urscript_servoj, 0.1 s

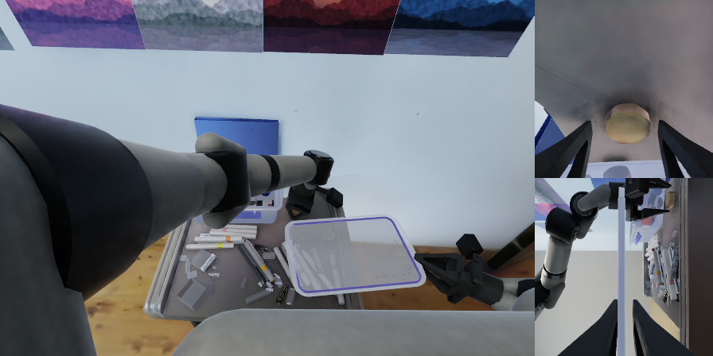R joints 39 51 36 -108 91 74 -54, 333 -261 120, 49 87 -1, 0 -1 -100, 11. L joints -48 -10 -73 -44 -26 37 -64, 541 -25 21, 2 14 -99, -98 22 1, 54. Torso joints 351. Base. Camera 63 60 629, 71 0 -71, 1 -100 1
servoj([0.6828, 0.8846, 0.6219, -1.8881, 1.5814, 1.2830, -0.9467]) # right
rq_move(223) # right
servoj([-0.8311, -0.1761, -1.2678, -0.7606, -0.4545, 0.6428, -1.1187]) # left
rq_move(103) # left
set_torso([0.351])
set_base([0.000, 0.000, 0.0000])

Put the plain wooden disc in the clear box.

rq_move(255) # right
servoj([-0.8199, -0.1890, -1.2583, -0.7372, -0.4674, 0.6322, -1.1139]) # left
